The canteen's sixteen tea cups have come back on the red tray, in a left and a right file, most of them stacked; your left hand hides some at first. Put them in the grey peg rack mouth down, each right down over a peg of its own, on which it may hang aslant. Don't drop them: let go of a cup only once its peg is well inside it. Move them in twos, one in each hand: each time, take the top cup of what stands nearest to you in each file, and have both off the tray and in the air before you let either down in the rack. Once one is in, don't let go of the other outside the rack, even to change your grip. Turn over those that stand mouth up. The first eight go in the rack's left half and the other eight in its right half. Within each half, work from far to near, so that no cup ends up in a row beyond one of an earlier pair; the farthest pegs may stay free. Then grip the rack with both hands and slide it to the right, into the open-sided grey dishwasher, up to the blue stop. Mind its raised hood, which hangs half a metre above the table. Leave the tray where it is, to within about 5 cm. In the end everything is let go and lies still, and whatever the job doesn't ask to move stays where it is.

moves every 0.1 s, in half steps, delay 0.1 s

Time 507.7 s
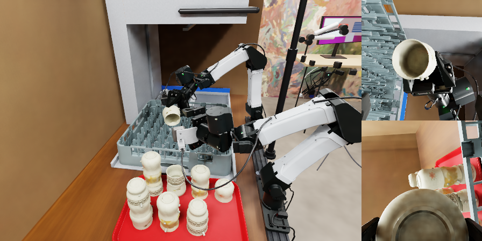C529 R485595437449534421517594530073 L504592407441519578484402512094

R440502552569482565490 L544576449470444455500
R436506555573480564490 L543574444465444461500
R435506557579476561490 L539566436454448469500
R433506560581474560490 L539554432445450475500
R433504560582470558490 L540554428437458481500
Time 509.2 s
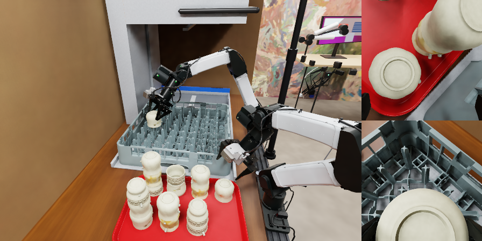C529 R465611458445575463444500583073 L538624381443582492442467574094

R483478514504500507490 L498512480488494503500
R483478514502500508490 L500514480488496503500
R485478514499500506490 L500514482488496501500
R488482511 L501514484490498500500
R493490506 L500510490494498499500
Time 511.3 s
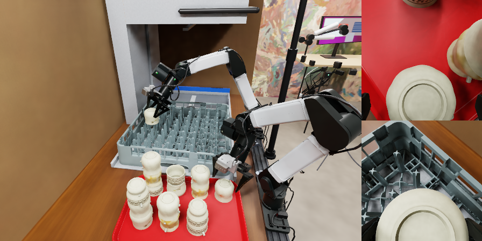C529 R462608460443573463443497582073 L537638373464586462425498567094

L500528502500496482500
L501516506504500489500
L501510506505500493500
L501506506505500495500
L501504506
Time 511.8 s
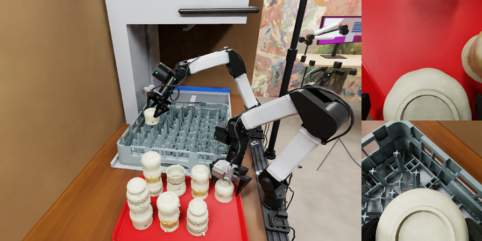C529 R462608460443573463443497582073 L537641373471587460424504565094

L499504506
L499504506
L499502506
L501502504
hold
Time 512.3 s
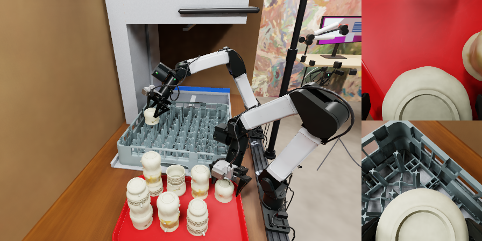C529 R462608460443573463443497582073 L538641373472588462424504565094

hold
hold
hold
R500498500 L498498500500500500460
R500494500500502500490 L498498500500500500460
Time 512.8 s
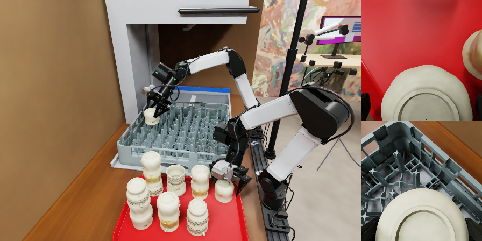C529 R462608460443573463443497582073 L537641373473588462424504565073

R500490500 L498498502500500500460
R500486500498504500490 L498498502500500500460
R500486500 L501488504503502503460
R500486500 L505476505506506509460
R502486498498504502490 L512456510514510517490
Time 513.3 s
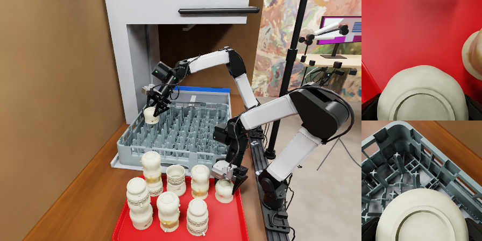C529 R462607460443574463444498583073 L538641373472588462424504565068

R500486498497504503490 L515440513522514526490
R500490498 L511426512517508521490
R500490498 L504416509509502514490
R499490496 L496404517507498513490
R499490496 L491398524509498514490
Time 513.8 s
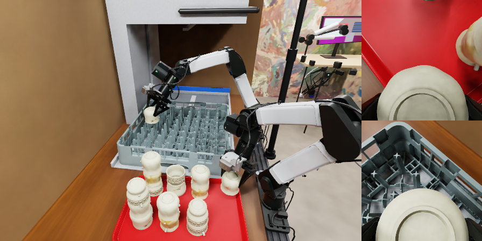C529 R462607460443573463445499583073 L542628374466589470429497570068

R499490494499504504490 L483402536512502508490
R501494494 L476408548515506501490
R505498493 L463420563514518489490
R508500492498502500490 L456432569512530481490
R508500492 L442444574509546476490
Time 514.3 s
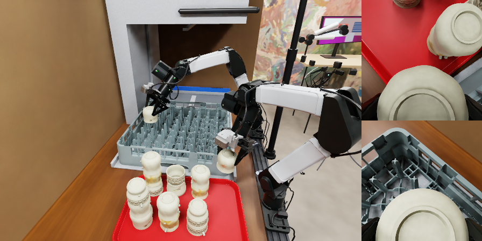C529 R460605460440571463446499584073 L536611384467592478431493572068

R510500492498500500490 L431450578509558476490
R512500491496500501490 L414460584506574480490
R514498489 L400466587505584485490
R516496488496500499490 L388474586502596491490
R515492486494498501490 L379480584503602497490
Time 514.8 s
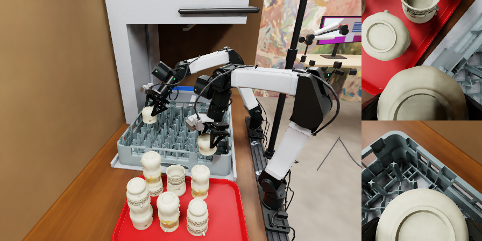C529 R460606460440571463447499585073 L516605399475596492463498593068

R514492487495498503490 L373486583501608506490
R515492486495498503490 L369488584501610512490
R518492488 L367494584502612518490
R518492488 L366496582503610522490
R518494488498494502490 L372500579504606526490
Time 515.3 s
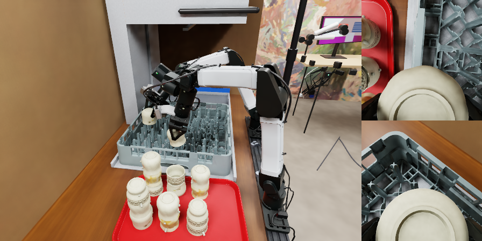C529 R460608459439570462448501585073 L486608415470595511524496597068

R516496488499494504490 L376502580505602532490
R516504488501494506490 L390502577507594533490
R518510488503492503490 L401502573507588533490
R518510490505492503490 L421498562509574531490
R516508490507492505490 L434494555510564528490
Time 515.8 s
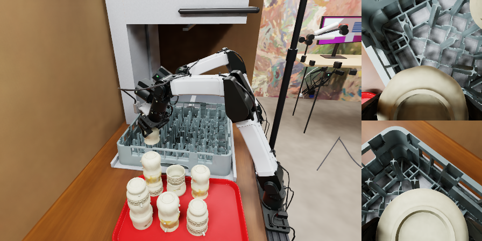C529 R460611459439569461447500585073 L461614428466589531571503571068

R517504492507492503490 L463484539508544519490
R517500492505494503490 L482476529509528512490
R513494495505496503490 L493472522508516510490
R515494495 L494470520508508508490
R513492495 L493472516508506507490
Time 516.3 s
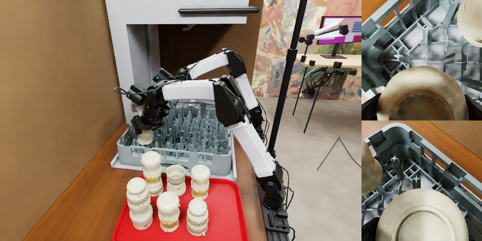C529 R460613458439569461445499584073 L457615431466586538582506558068

R513492495 L495474515507504505490
R512490497 L497476513507504505490
R508488498 L500486508
R504486501 L501492506
R500490500 L499494504
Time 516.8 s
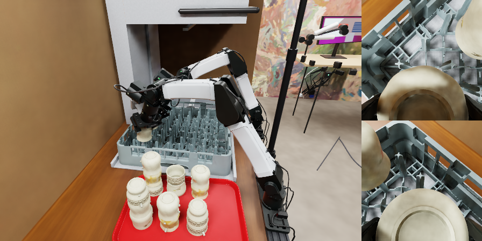C529 R462612458439569462444497583073 L456613433466585541583506556068

L498494502
L498496502
L500496502
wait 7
R500516500499498496490 L500512498500500498490
R498532500501498494490 L500524498497500495490
R496560499502496489490 L502552500494500489490
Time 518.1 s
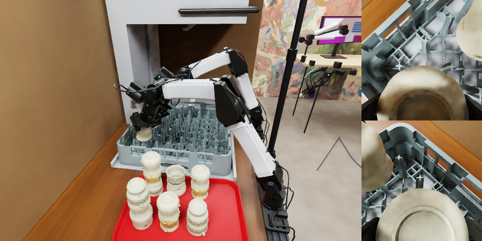C529 R462611458438569462444496583073 L456612433465584542583506556068

R496588499503496485490 L500580502491502486490
R496602499502496481490 L500594500490502482490
R496604499502496481490 L500594500490502484490
R498582498501496485490 L500568500494502489490
R498562498500496490490 L500546500494502493490
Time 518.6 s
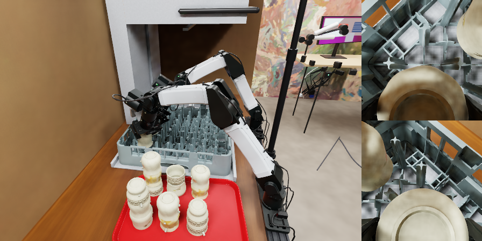C529 R461623458444574462443499582073 L456623434471588539583503556068

R498542498501496494490 L504536499494502493490
R498536498499498494490 L504534499494502493490
R500534498499498494490 L503532497497502495490
R500536498499498494490 L503526497497502495490
R500536498499498494490 L503526497497502495490
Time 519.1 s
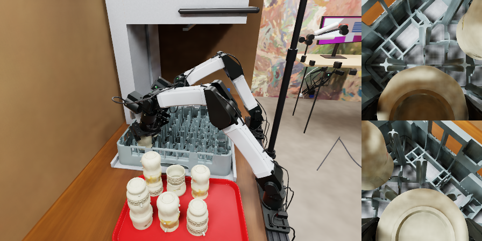C529 R461624458444574462443498582073 L455624434471588539583503555068

R500536500499498494490 L506526499497502495490
R502532500498498492490 L506524499497502495490
R502522500 L504518499
R502508500 L504512499
L504506499
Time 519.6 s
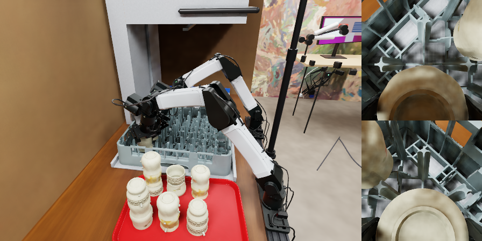C529 R461629457447575461442501581073 L456628434474589537584502555068

R500496502
R498496502
R498496502
R500496502
R500496502
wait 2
R498496500
R498496500
R498496500500500502522 L502500500500500500521
R498496500500500502522 L502500498500500500521
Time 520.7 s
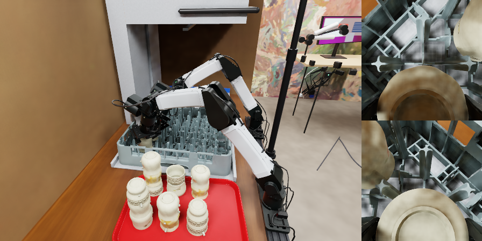C529 R461629457447575461441501581075 L456628434474589538584502554069

R498496500500500502519 L502500498500500500517
R498496500
R498496500
R498496500
R498484500501502504500 L498484500501498504500
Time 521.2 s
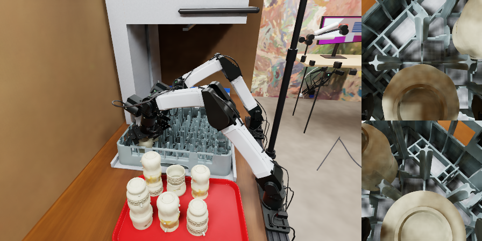C529 R461629457447575461441501581093 L456628434474589538584501554087

R498470500499502506500 L498470500
R498446502498504511500 L498446498504496509500
R498424502497506515500 L496422499507496515500
R498400502496506519500 L496398499510494518500
R498390502494508520500 L496386499512494520500
R514406487496508511500 L507396476510494518500
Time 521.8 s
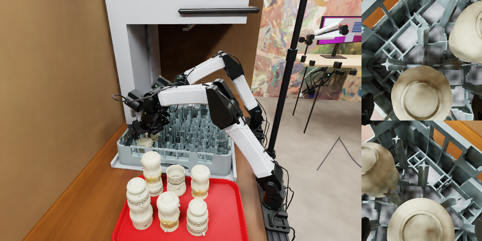C529 R461618457441571460442498581093 L456618434469586541584505555087

R529420471499508504500 L520408453505494515500
R549434444501508494500 L538420420501494512500
R563440423502508489500 L543428395497492513500
R574448406503508487500 L552442372494492511500
R577454401503510485500 L562452362493492514500
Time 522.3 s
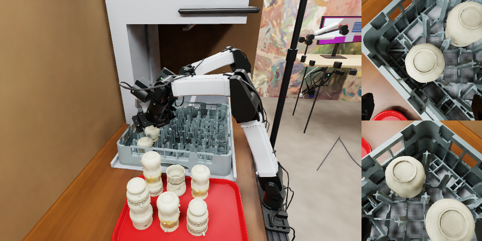C529 R472610444447575461442501581093 L465605419463584540581509558087

R581462394505512487500 L571468354493492514500
R584468390505514487500 L578478348493490514500
R588476385506514490500 L583492347495486513500
R590480384505516495500 L588502348497482513500
R588484387504516499500 L591516353500476510500
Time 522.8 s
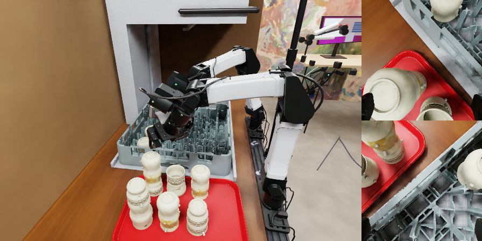C529 R492610417458583464440504580093 L483603386453583532573516566087

R586488389502518502500 L590526360506470509500
R580492397501518504500 L588534370510464508500
R573498402499520506500 L586538379512462508500
R561504411496520509500 L578538395512460510500
R552510417494518511500 L568538407512460510500
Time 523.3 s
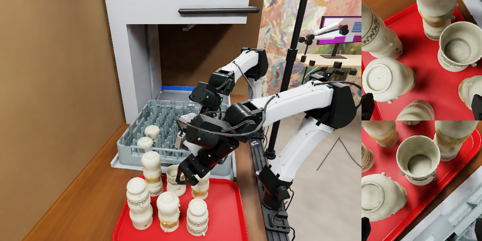C529 R511609392457582464440504580093 L503610355442579519549515586087

R539520434496518511500 L556532428510466510500
R532532450499518506500 L545526441510472508500
R514536479505516503500 L524514468508484507500
R502534498506514501500 L508504488505494505500
R493528508506512501500
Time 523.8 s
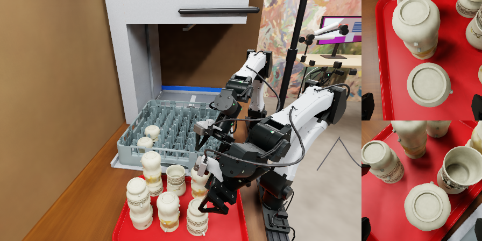C529 R518609380451578461443505582093 L512616344436576511530512594087

R493526508506510501500 L498496498
R495526505506508501500
R495526505506506501500 L499498496
R499524504506506499500
R501516504
